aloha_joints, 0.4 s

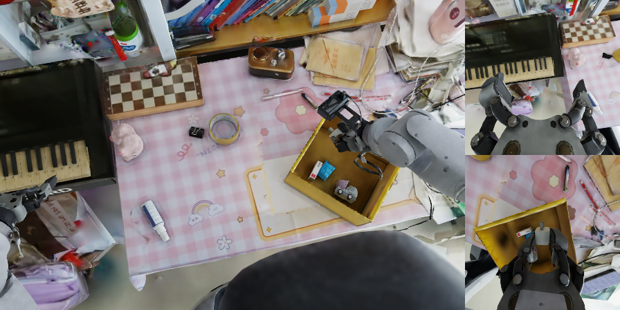R joints -35 -23 26 -104 -19 7 54, 447 -276 131, 38 22 -90, 50 -87 0, 27. L joints 85 -67 -122 -108 52 -28 -64, 458 458 239, 80 -10 -59, -14 -99 -2, 121. Camera 191 51 1032, 28 -6 -96, -20 -98 0
[1.487, -1.163, -2.127, -1.883, 0.900, -0.480, -1.112, 1.00, -0.611, -0.408, 0.448, -1.822, -0.340, 0.121, 0.940, 0.23]

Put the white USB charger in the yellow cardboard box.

[1.487, -1.163, -2.127, -1.883, 0.900, -0.480, -1.112, 1.00, -0.679, -0.469, 0.396, -1.713, -0.404, 0.092, 0.826, 0.00]
